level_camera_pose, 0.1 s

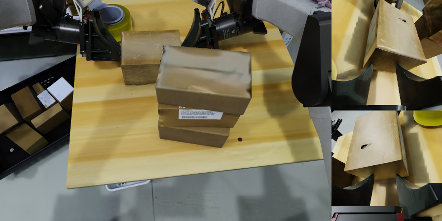R 32 487 406, -96 22 -17, -8 35 93, 46. L -134 473 405, 97 22 -1, 9 -46 -88, 47. Camera 528, -2 90 44, 100 3 0
R508622351404522483492535593046 L467618351597522499509454412047

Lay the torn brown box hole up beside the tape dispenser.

R515620353403519484492536593048 L461618351598520498508452413049
